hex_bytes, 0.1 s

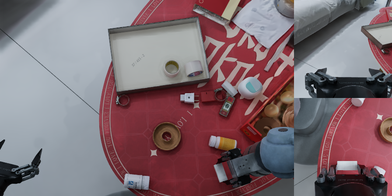R 208 1042 58, -25 96 -8, -30 0 95, 49. L -329 972 128, 20 59 78, 97 -3 -23, 104. Camera 1101, 0 97 25, 100 0 0

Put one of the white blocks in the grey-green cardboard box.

8358817B9800800800EFB800800800800800800000
